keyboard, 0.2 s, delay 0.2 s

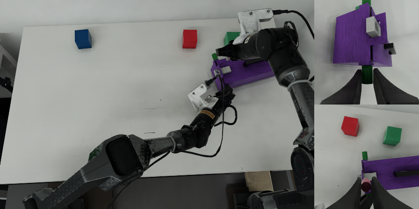R 216 648 422, -11 88 47, 99 3 16, 13. L 225 788 357, 56 30 77, 43 -90 4, 15. Camera 853, 0 93 37, 100 0 0

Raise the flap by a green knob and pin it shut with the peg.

R> a3 f10 s1 k2 e1 x13 L> d1 s2 x15
